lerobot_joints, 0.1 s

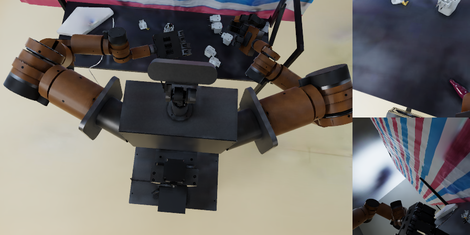R joints 115 -86 50 103 -13 -83 -11, 515 -220 208, 35 86 37, -15 -34 93, 18, tips -96 -82 141, -83 -96 141, -59 -112 139, -37 -90 43, -19 -109 36. L joints -107 -73 153 -107 -136 -24 136, 367 42 74, 18 6 -98, 82 -57 12, 61, tips -95 72 151, -111 134 153, -87 154 151, -36 90 43, -19 109 34. Camera -296 -2 1281, 27 1 -96, 8 -100 1
{"right_j1.pos": 114.6, "right_j2.pos": -85.6, "right_j3.pos": 50.4, "right_j4.pos": 102.8, "right_j5.pos": -13.2, "right_j6.pos": -83.5, "right_j7.pos": -11.3, "right_grip.pos": 12, "right_thumb_x.pos": -96.2, "right_thumb_y.pos": -81.6, "right_thumb_z.pos": 140.9, "right_index_x.pos": -82.6, "right_index_y.pos": -95.6, "right_index_z.pos": 141.0, "right_middle_x.pos": -59.2, "right_middle_y.pos": -112.2, "right_middle_z.pos": 138.8, "right_ring_x.pos": -36.9, "right_ring_y.pos": -90.1, "right_ring_z.pos": 43.2, "right_little_x.pos": -18.7, "right_little_y.pos": -109.0, "right_little_z.pos": 35.7, "left_j1.pos": -107.4, "left_j2.pos": -72.7, "left_j3.pos": 153.0, "left_j4.pos": -107.4, "left_j5.pos": -135.7, "left_j6.pos": -23.9, "left_j7.pos": 136.3, "left_grip.pos": 41, "left_thumb_x.pos": -95.0, "left_thumb_y.pos": 72.1, "left_thumb_z.pos": 150.7, "left_index_x.pos": -110.6, "left_index_y.pos": 134.3, "left_index_z.pos": 152.6, "left_middle_x.pos": -86.9, "left_middle_y.pos": 153.6, "left_middle_z.pos": 151.0, "left_ring_x.pos": -36.4, "left_ring_y.pos": 90.2, "left_ring_z.pos": 43.4, "left_little_x.pos": -18.9, "left_little_y.pos": 109.5, "left_little_z.pos": 33.8}

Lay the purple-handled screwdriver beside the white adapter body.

{"right_j1.pos": 114.6, "right_j2.pos": -85.6, "right_j3.pos": 50.4, "right_j4.pos": 102.8, "right_j5.pos": -13.2, "right_j6.pos": -83.5, "right_j7.pos": -11.3, "right_grip.pos": 11, "right_thumb_x.pos": -96.1, "right_thumb_y.pos": -81.7, "right_thumb_z.pos": 140.9, "right_index_x.pos": -82.7, "right_index_y.pos": -95.8, "right_index_z.pos": 141.1, "right_middle_x.pos": -59.5, "right_middle_y.pos": -112.6, "right_middle_z.pos": 138.9, "right_ring_x.pos": -37.1, "right_ring_y.pos": -90.2, "right_ring_z.pos": 43.0, "right_little_x.pos": -18.7, "right_little_y.pos": -109.0, "right_little_z.pos": 35.8, "left_j1.pos": -108.0, "left_j2.pos": -72.5, "left_j3.pos": 154.2, "left_j4.pos": -107.4, "left_j5.pos": -135.6, "left_j6.pos": -22.7, "left_j7.pos": 135.3, "left_grip.pos": 40, "left_thumb_x.pos": -94.9, "left_thumb_y.pos": 72.7, "left_thumb_z.pos": 150.1, "left_index_x.pos": -110.7, "left_index_y.pos": 134.5, "left_index_z.pos": 152.6, "left_middle_x.pos": -87.0, "left_middle_y.pos": 153.7, "left_middle_z.pos": 151.0, "left_ring_x.pos": -36.6, "left_ring_y.pos": 90.5, "left_ring_z.pos": 43.3, "left_little_x.pos": -18.9, "left_little_y.pos": 109.6, "left_little_z.pos": 34.1}
